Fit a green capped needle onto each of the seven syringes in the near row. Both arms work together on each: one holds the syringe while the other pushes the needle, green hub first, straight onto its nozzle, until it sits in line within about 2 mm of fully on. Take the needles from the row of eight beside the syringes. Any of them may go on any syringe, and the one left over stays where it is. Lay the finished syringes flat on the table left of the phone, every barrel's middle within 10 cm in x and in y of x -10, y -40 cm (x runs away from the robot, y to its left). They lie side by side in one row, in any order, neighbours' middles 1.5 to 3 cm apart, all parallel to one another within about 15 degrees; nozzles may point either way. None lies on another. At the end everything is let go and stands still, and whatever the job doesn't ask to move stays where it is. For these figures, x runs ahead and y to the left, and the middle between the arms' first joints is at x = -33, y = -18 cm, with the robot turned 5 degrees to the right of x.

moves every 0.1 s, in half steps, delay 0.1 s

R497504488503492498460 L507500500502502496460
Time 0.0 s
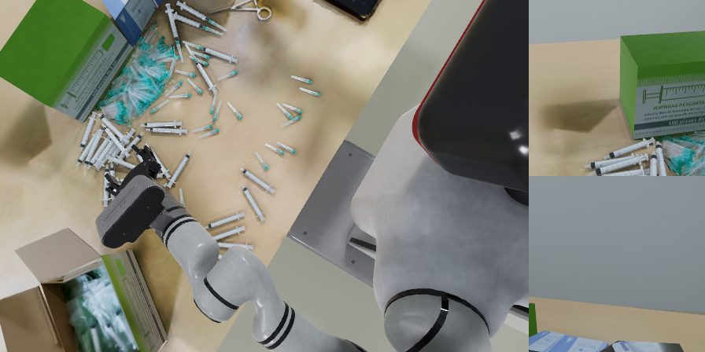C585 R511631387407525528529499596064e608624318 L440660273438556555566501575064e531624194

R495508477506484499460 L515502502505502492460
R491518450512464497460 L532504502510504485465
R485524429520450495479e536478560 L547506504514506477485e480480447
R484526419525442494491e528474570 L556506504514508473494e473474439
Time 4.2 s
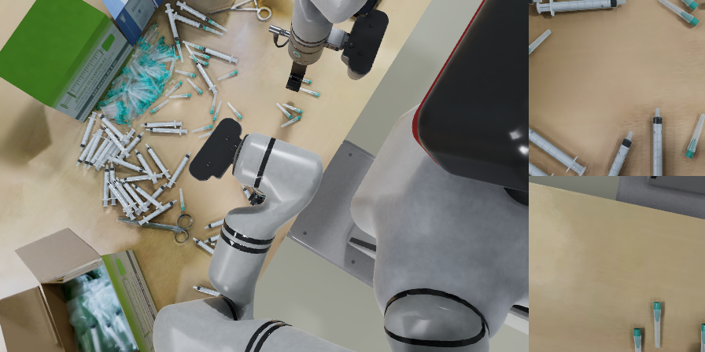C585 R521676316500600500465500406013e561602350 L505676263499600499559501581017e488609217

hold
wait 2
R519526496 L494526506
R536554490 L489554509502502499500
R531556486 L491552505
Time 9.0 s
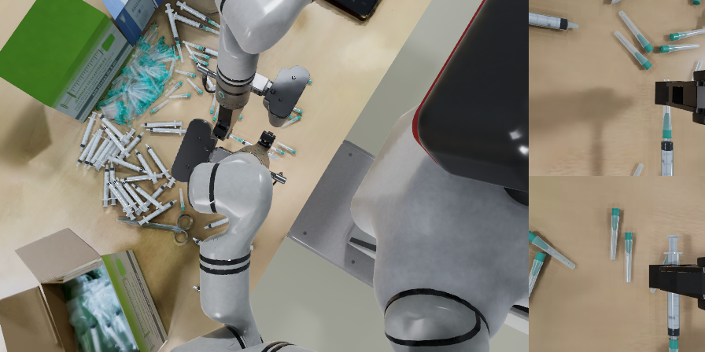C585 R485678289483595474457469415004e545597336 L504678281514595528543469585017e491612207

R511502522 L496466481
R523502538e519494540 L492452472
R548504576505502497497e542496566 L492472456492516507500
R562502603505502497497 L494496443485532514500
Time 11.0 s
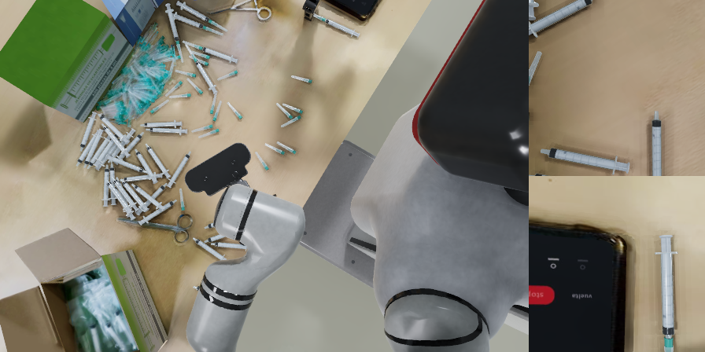C585 R529687357490598485455483413013e589593366 L501676250500600500586500550017e483603202

hold
hold
R502484499
R502468499
R486452473504496500500
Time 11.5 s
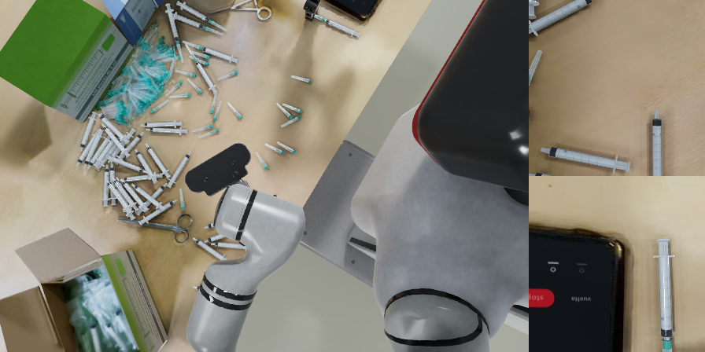C585 R530684356491598485455482413013e587592366 L501676250500600500586500551017e483603202

R476446445510492497500
R462464413513486494500
R457486398515482493500
R452494386513480494500
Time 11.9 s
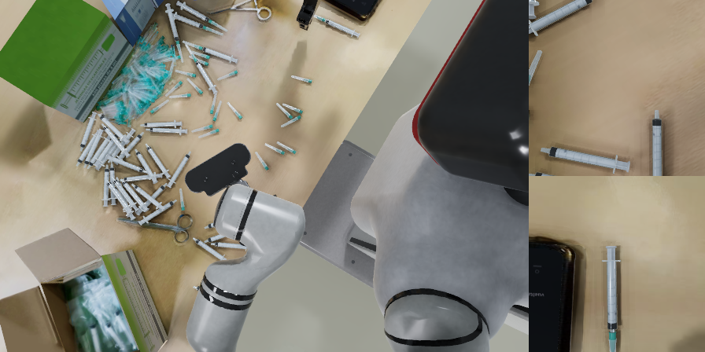C585 R523677338497600494460493408013e574591363 L501676250500600500586500551017e483603202

R453492391513482494500
R466494420510486497500
R478496448506490499500
R492500479
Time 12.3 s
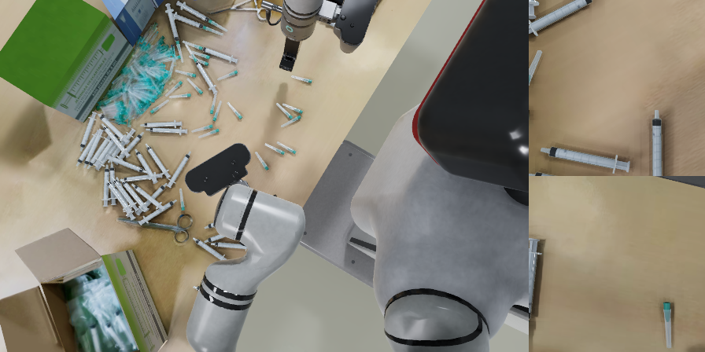C585 R517676324499600500468499405013e560592356 L501676250500600500586500551017e483603202

R497500490
hold
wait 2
R517526497500498500500 L496526505
R534552491500494500500 L493552511
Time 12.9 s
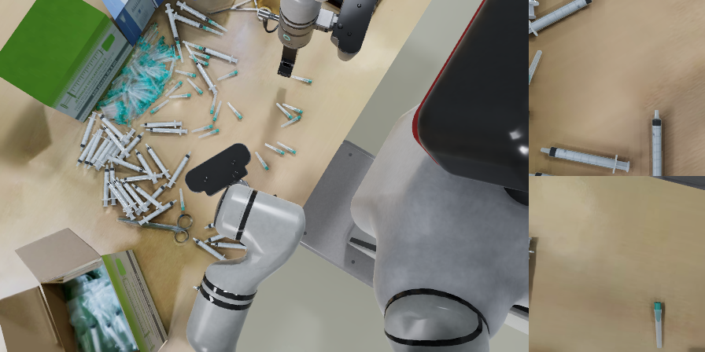C585 R517678324499600501469500405012e560594355 L500678251500600500586500550017e483603202

R531556486 L495552510
R515546491 L500540507
R504530495 L499526503
R502518496 L498516501
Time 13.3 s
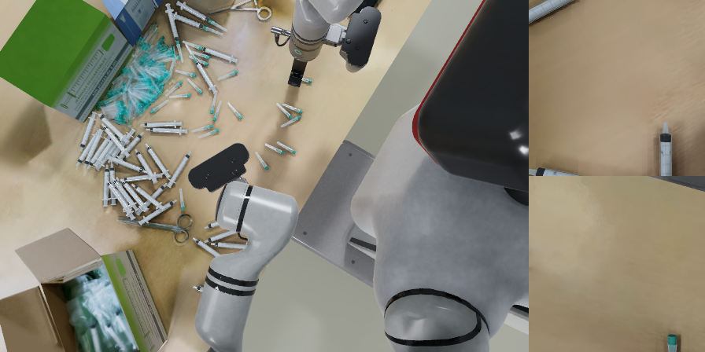C585 R522687322500600500471500404013e563598354 L500686252500600500586500551017e485606201

R498508497500500500495 L498510501501500502494
R501506497 L500506500500500500494
R500504496497500499491 L501502502500500500485
R498502492497500499494 L501500502500500500488
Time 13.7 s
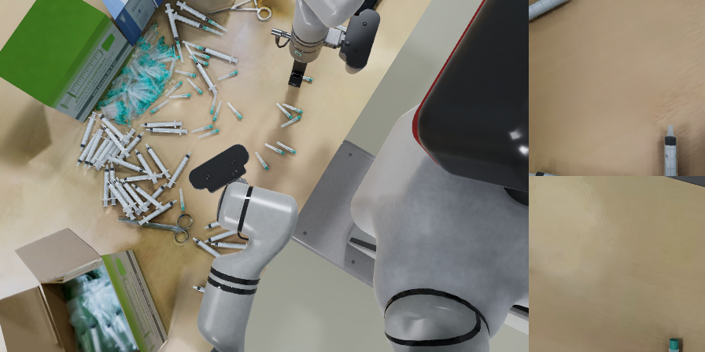C585 R522688323500600501471501404004e563599354 L500687252500600500586500551008e486606201

R498484492 L500488500500500500492
R498468492 L498478501500502500492
R464456480491504505500 L498464513502494499492
R430456465486508508496 L500456523505488497492
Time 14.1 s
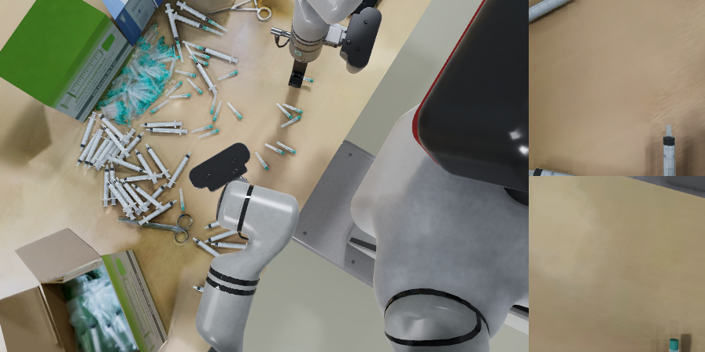C585 R518682320499600497468497405004e560597352 L500682254501600501585498553008e485606203

R403472449481510511496 L505470551513474490492
R393488436479512512496 L509488569517460485492
R389494432478514513496 L513496579517456482492
R388492427476514514496 L516496581519456481492
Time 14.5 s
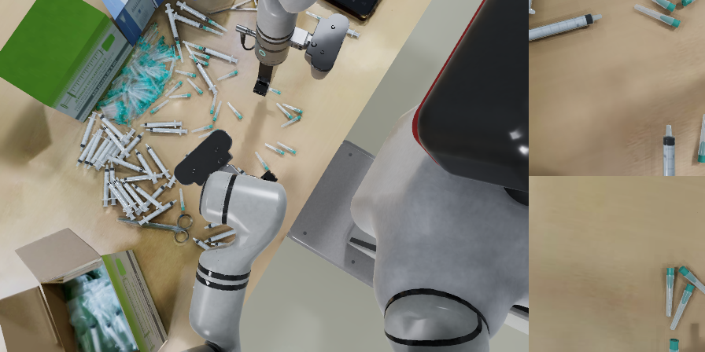C585 R496679308489598483460480410004e551596345 L502679268509599514566483574008e487608205

R405494420480512510496 L513496576518460484492
R419496409484508508496 L512498570517464485492
R448496422490502506496 L508498549512474488492e528524511
R472496442493500504496 L505498532508484493492e521518508
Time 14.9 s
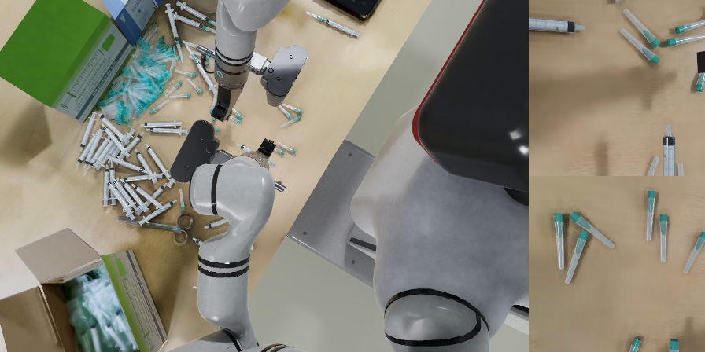C585 R482679294483595475457470415004e545596337 L504678280513595527546470584008e491612207

R488498472 L503500512502492496492
R494498490
R496498498
R498498497
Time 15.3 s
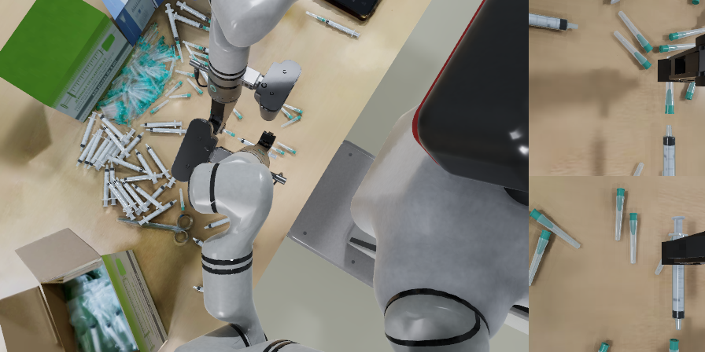C585 R481679292483595474457469415004e543595334 L504678281514595528544469584008e493613208

R498498497
hold
hold
hold
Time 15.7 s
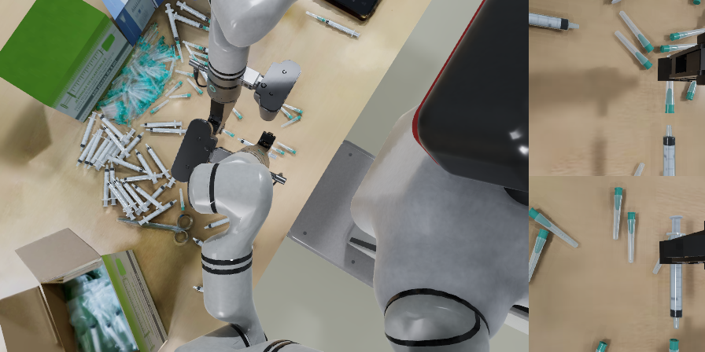C585 R481678292483595474457469415004e543596334 L504678281514595528543469585008e493613207

hold
R504500495
R508500493
R513500494
R515502498
R515502498
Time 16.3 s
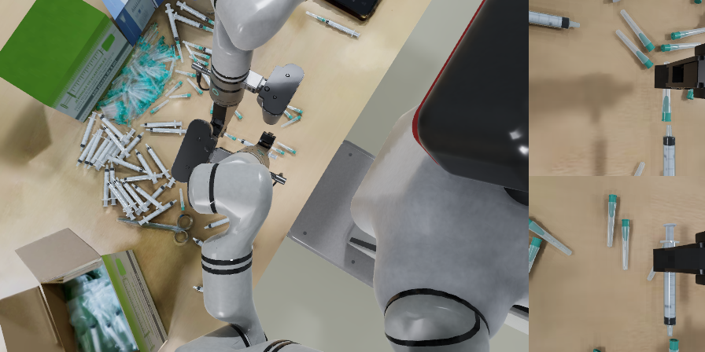C585 R483678290482595474457469415004e544596335 L504678281514595527543469585008e493613207

R516500495e501492513
R510500497e499490510
hold
hold
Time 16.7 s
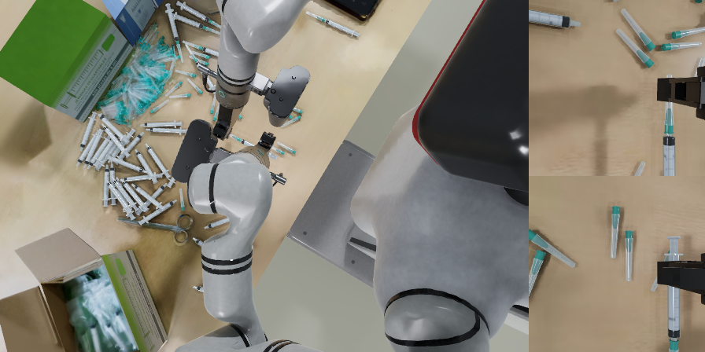C585 R484678289483595474457469415004e545596336 L504678281514595527543469585008e493613207

hold
L498500501501500502514
R498500501 L500500500501500502509
L500488496500500500507
R498500504 L500480488
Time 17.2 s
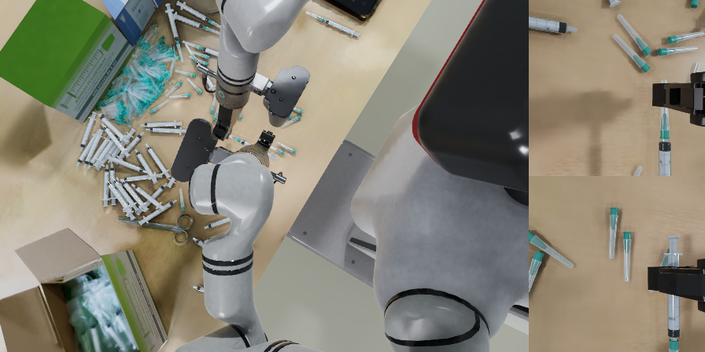C585 R484678289483595473457469415004e545596337 L504676281514595528543468584017e492613207

R510500517 L488464477496496500500
R522502533503500498496 L483452464494490501500
R546506573507502496496e537496557 L475476447488472503500
R562504596505502497496e555496576 L470504434480458502500
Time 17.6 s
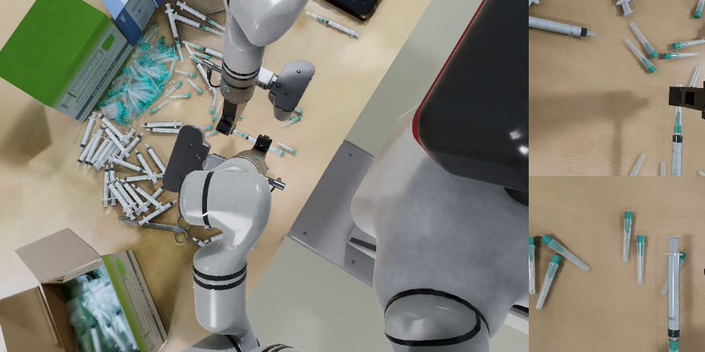C585 R489678295484595475458470414004e549596342 L501670275511596526534472590017e491611206

R575506616507502496496 L467516426478454502500
R578506617507502496496 L468516428479452501500
R579506616506502494496 L470518427478452502500
R580506617508504493496 L469516425478452502500
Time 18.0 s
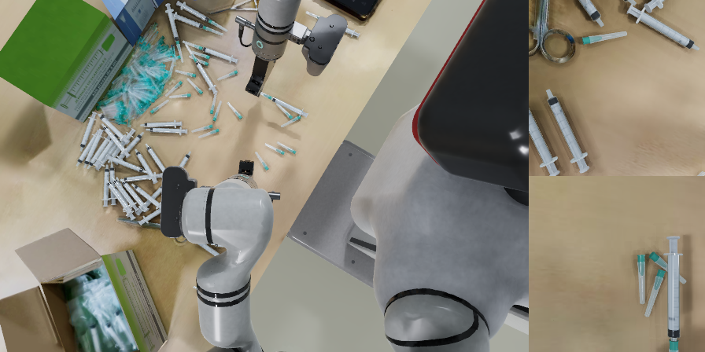C585 R504679316486597478457474413004e563594356 L494673261503599513499487599017e493612202

R579506616509504495496 L471514433480456502500
R578504614507502496496 L473514437482458501500
R576504611506502494496 L482510455487472501500
R571504606506504494496 L490508468491482501500
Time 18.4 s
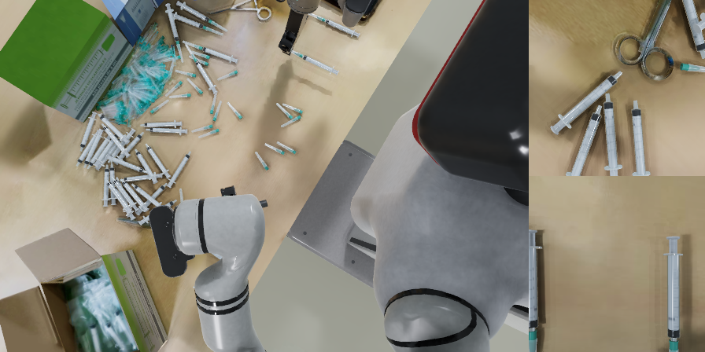C585 R522680341490598484457481412004e579591365 L489676249499600501470498595017e493613200

R552520578503504498496e555502509 L495504484496492500500e487486489
R535534558e538516498 L499502491e480482491
R518536526 L497498495
R505530509 L498500497
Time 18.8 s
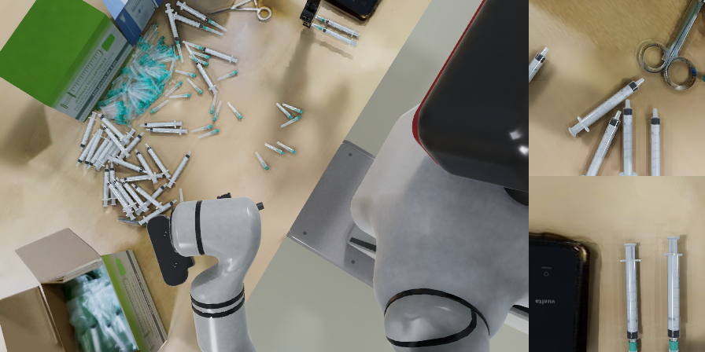C585 R528685351490598485455483412004e587591367 L489676248500600500468500595017e492611199

R499514498500500500514
R502502499502500499509
R500498500500500500506 Le488488496
Le488490496
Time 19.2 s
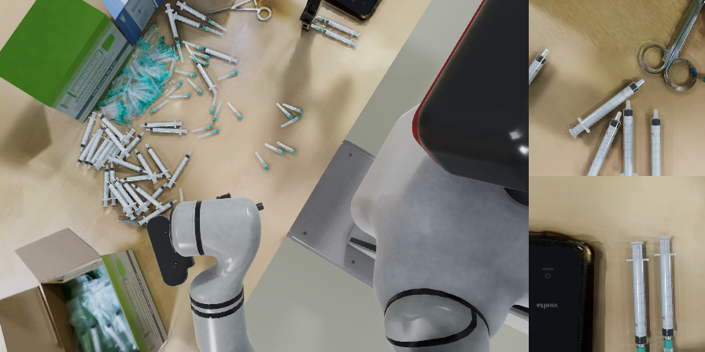C585 R528687351490598485455482412013e587592366 L489676248500600500468500595017e492611198

hold
hold
hold
hold
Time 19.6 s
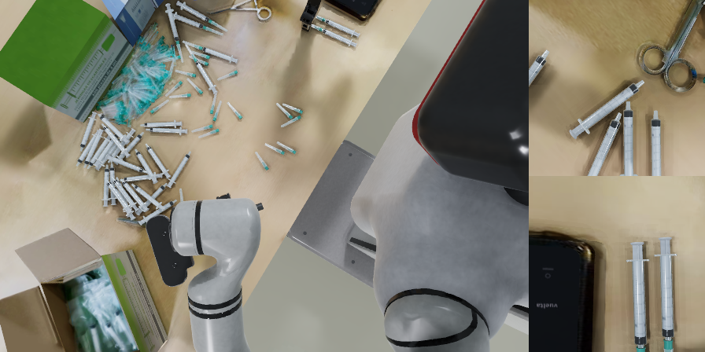C585 R528686351490598485455482412013e586591367 L488676247499600500468500595017e491610198

R501478502
R500454500
R485450460504480500500
R474458422509462499500
R462474383510446501500
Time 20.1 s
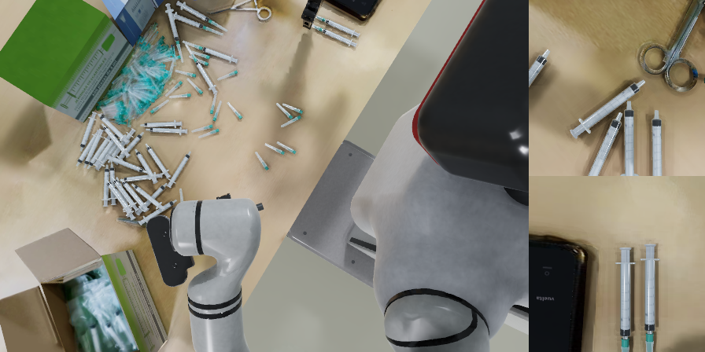C585 R526678344493599487466485407013e581589366 L488676248499600500468500595017e491610198

R457490367512436500500
R454496355511434498500
R452494354512434500500
R454494355510434501500
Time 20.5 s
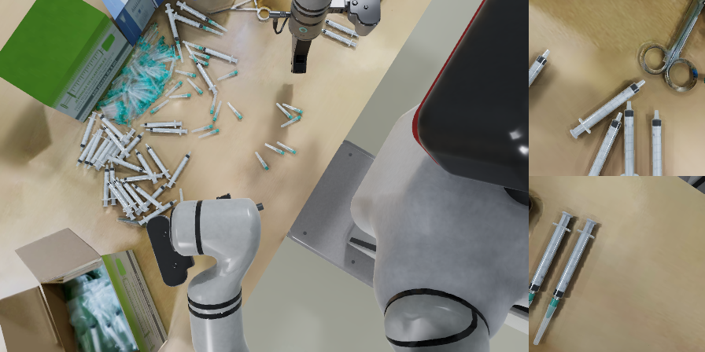C585 R518677317498600494509494401013e560590356 L488676248499600500468500595017e491610198

R457496355509436499500
R470498392509452499500
R483498422506466499500
R493500465503484498500
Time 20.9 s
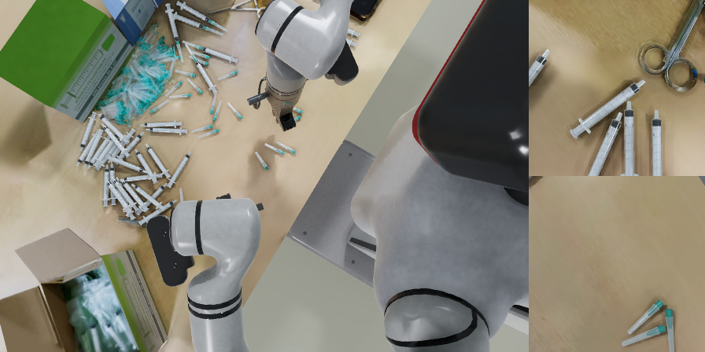C585 R511676295500600500543500410013e543589340 L488676248499600500468500595017e491610198

R500500484
hold
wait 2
R516526507 L495526499
R533552515 L486552497
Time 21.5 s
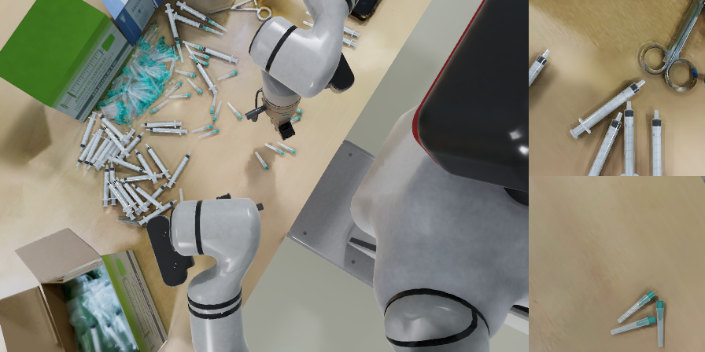C585 R511678294500600500545500411013e542590337 L488678248499600500469500595017e491610198

R531556512 L490550495
R515546502 L496540498
R504530500 L500526500
R502518499 L502516499
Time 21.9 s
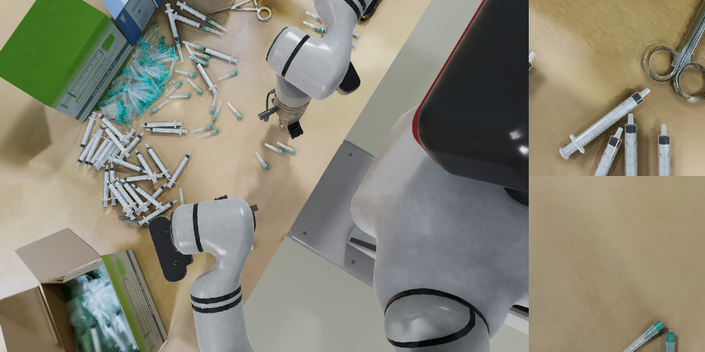C585 R516687296501600500545500411013e545594338 L486686247499600500468500595017e493611196

R499510498499500503495 L503510501502498499494
R501506497501500502495 L503506501499498498494
R502504496500500500490e494490501 L501502502500500500485
R503502493497500499494e492488502 L500500504502500499488
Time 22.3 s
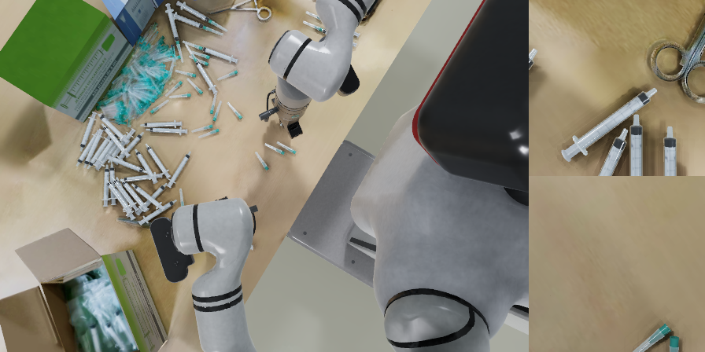C585 R515688297499600501545501411004e545594338 L486688247500600500467500595008e494612196

R500478496 L501484502500500500492
R499456498 L502468499500500500492
R464456498494522501500 L508460516507516500492
R435466497487542501496 L513462529512530500492
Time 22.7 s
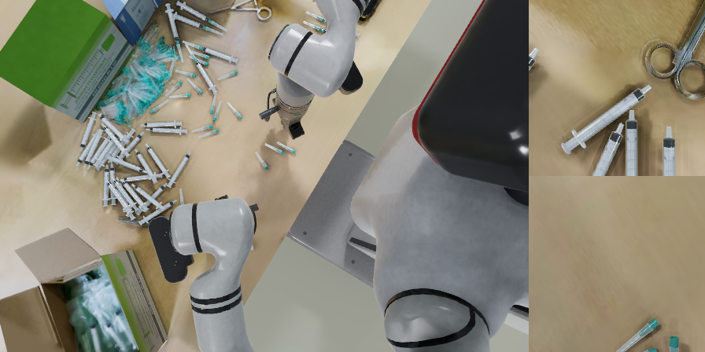C585 R513682295500600498540498408004e544592339 L487682248500600502471498596008e493611196

R411480495480558502496 L522476548518544499492
R402490492477566505496 L528490558521552499492
R399496488477566505496 L533494562522554498492
R400496486476564503496 L532494565522556498492
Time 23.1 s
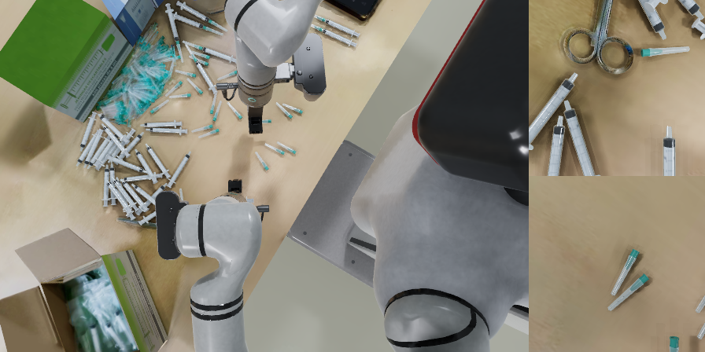C585 R491679294492598482489482402004e541591336 L494679261505598517513483598008e491609196

R412496467478560502496 L530494561522552498493e499500505
R424496448480552502496 L528494558522548498493e500502507
R449498435485534502496 L521496543515534498493
R468500442492520502496 L515498528509522499493
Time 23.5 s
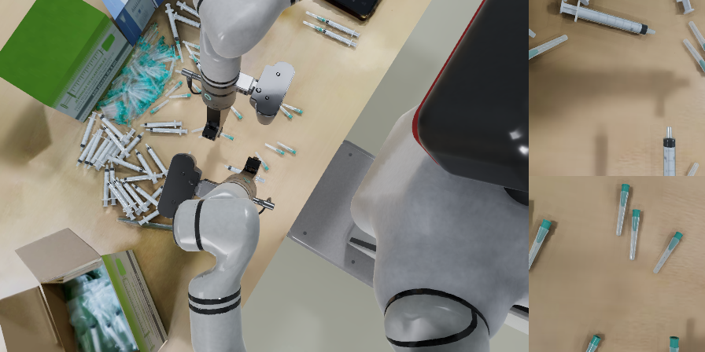C585 R478678287484596475460471413004e539591330 L498678270512596526539471587008e490609197

R487500466497508502496 L508498514504512500493
R494500487 L505498504
hold
hold
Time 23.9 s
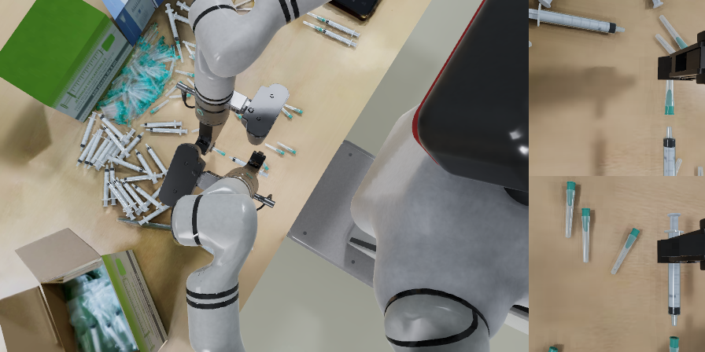C585 R476678282482595474457469415004e538591326 L499678272514595527543469585008e490609198

hold
R505500497
R510500494
R513500494
R513500499
R514500496
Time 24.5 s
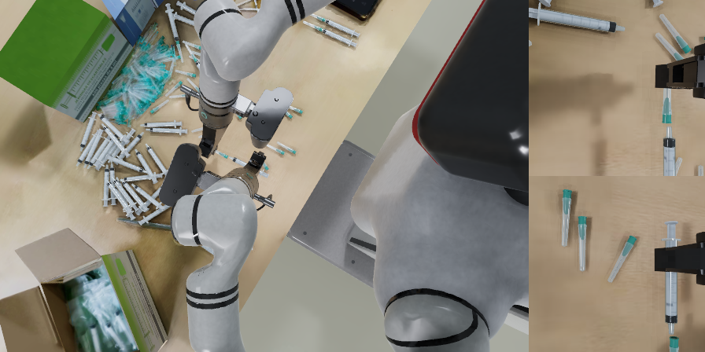C585 R478678281482595474457469415004e538592328 L500678272514595527543470585008e490609198

R515500493e498490513
R510500497e496488509
R503498498 L498500504
hold
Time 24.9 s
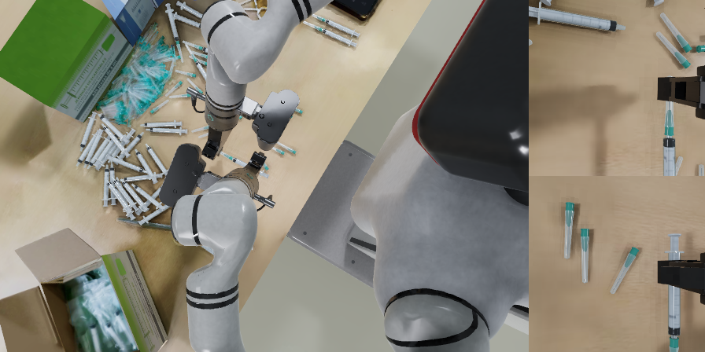C585 R480678280482595474457469415004e539591329 L500678272514595527544470585008e489609198

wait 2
L499500503500500500514
R499500498 L500498500500500500509
L500488496500500500507
L500478488
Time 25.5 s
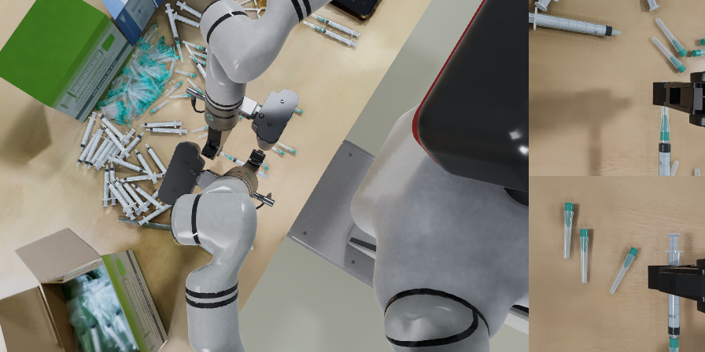C585 R480678280482595474457469415004e539591330 L499676272514595528544469584017e489608197

R510500517 L492464475497492499500
R522502536502500499496 L486454462495488499500
R546504580505502497496e531492570 L482478443486472499500
R564504606507502496496e549492592 L481506434479456501500
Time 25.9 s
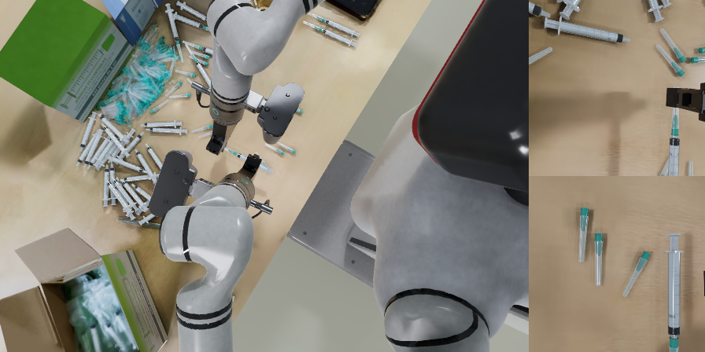C585 R485679286483595475458470415004e543591337 L497670267511596526533472590017e488606195

R570504624506502494496 L481518430478452502500
R574506626507502496496 L483518429478452502500
R578506626507502496496 L484518430478452499500
R578506626508502493496 L484518430478454499500
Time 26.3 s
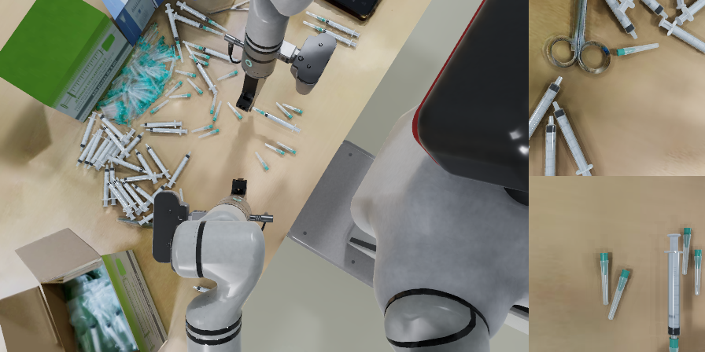C585 R500679309486597478458474413004e556590354 L492673253503599514499486599017e490607192

R578506626508504493496 L484516435479456501500
R579504623507502496496 L487514440481458500500
R577504619507502496496 L492510456486470499500
R574504614506504494496e580490531 L496508470490482499500
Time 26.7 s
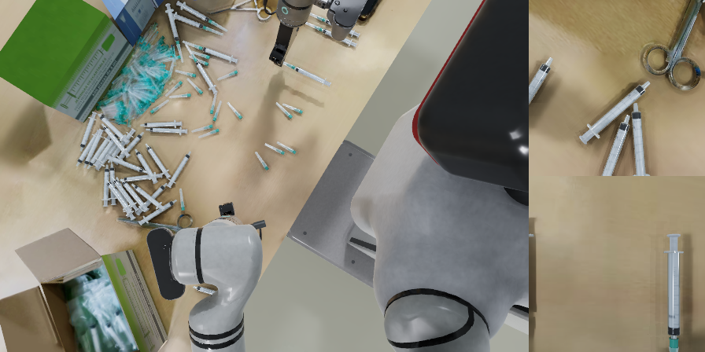C585 R517680336490598483457480412004e573587365 L489676242500600502470498595017e492608191

R555518588504504495496e561506517 L500504484495492499500
R544536565502504496496 L501502490
R521534531 L501500495
R508530514 L502500496
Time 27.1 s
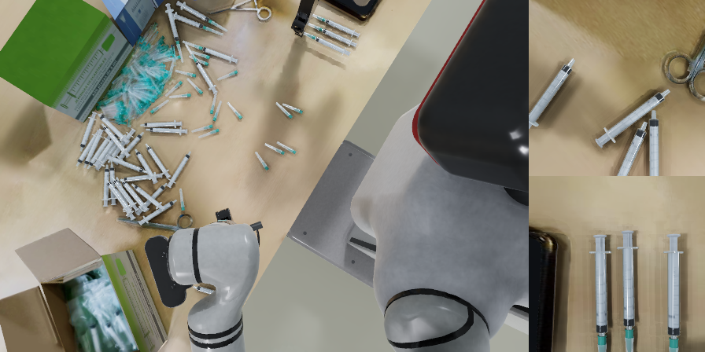C585 R524686347491598485456482412004e580588367 L488676241500600500468499595017e492608191

R501516502500502500514 L504500495
R502502499500502500509 L504502495
R501498502500500500506 L502502496
hold
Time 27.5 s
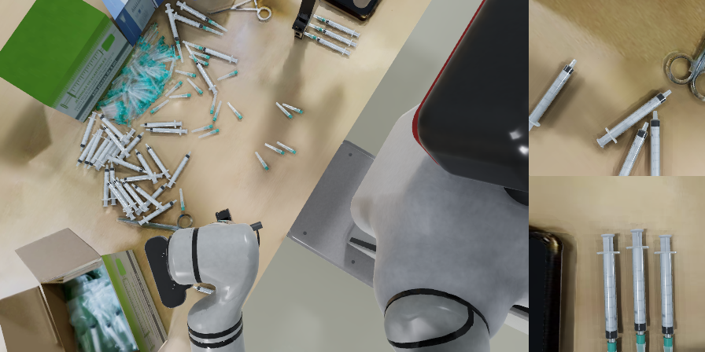C585 R524687346491598484455482412013e581589367 L488676241500600500468500595017e492608191

R502500503
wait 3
R501476502
R500452500
R476450452504500500500
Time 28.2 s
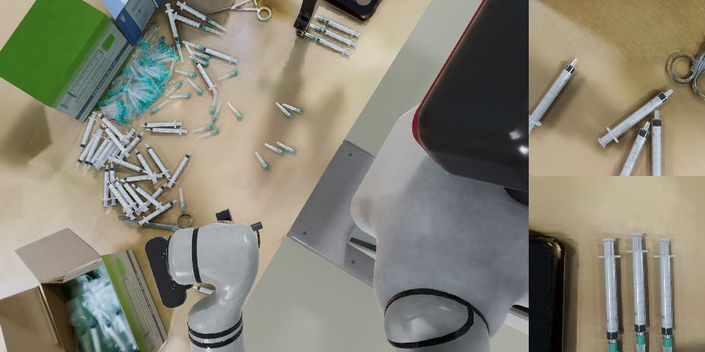C585 R524681345491599485453483413013e577587366 L488676240500600500467500595017e492608191

R459458405510500497500
R446476364508492498500
R444490361509492495500
R445496355509492495500
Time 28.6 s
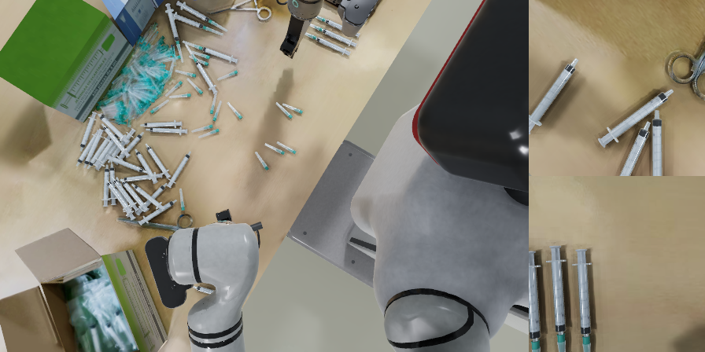C585 R516677325495599491452489413013e563587360 L488676240500600500467500595017e492608191

R444496354510494497500e383522391
R449496353509494495500e393516373
R451496352509494495500
R463498389507494496500
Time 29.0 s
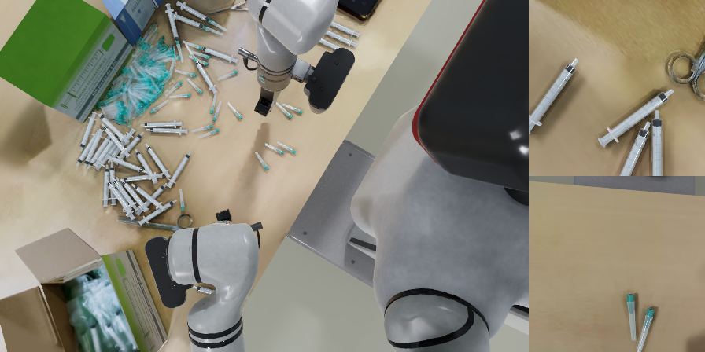C585 R504676297498600498452498412013e543589340 L488676240500600500467500595017e492608191

R477498420505494497500
R490498464
R500498481
hold
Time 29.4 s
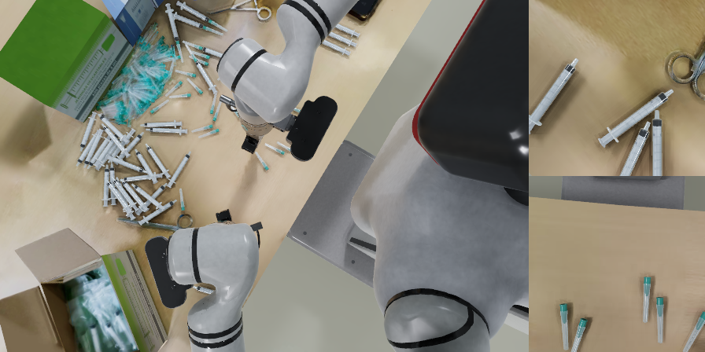C585 R501676288500600500454500411013e536588326 L488676240500600500467500595017e493609190

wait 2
R514526489 L495526499
R531552481 L489550497
R531558479 L490550499
R517548485 L494540501
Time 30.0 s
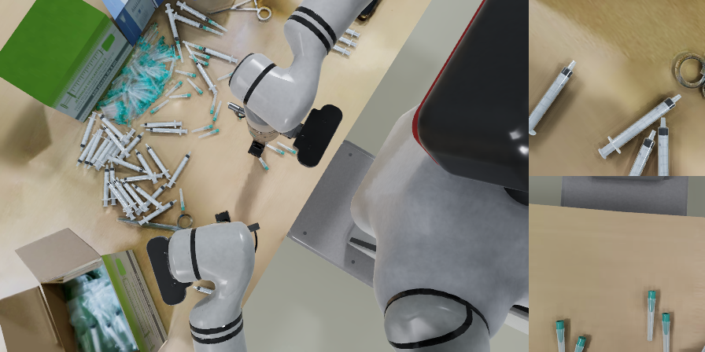C585 R505684285500600501454501411013e537591325 L487684240500600499468501595017e495609189

R506532494e499500498 L497526502
R503518498e494490501 L499514503
R497506499498502501495 L499508503503500501494
R496506500498502501495 L499504503503500501494
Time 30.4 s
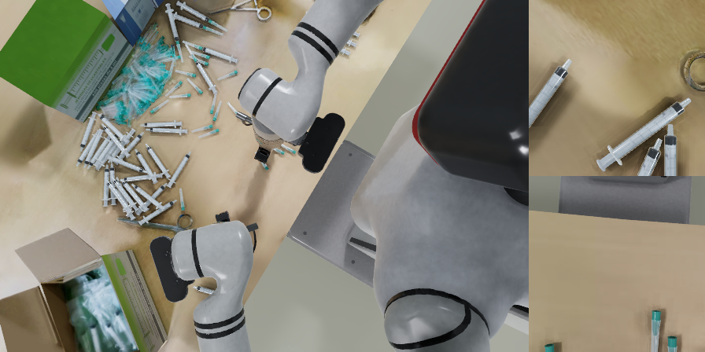C585 R507688285501600501454501411010e538592324 L487687239500600500468500595015e496610189

R496504498498500501490 L499502503501500502485
R500502500498500501493 L499500505501500502488
R501484502e491476508 L500476507500500500493
R498470501e486464511 L500454507500500500493
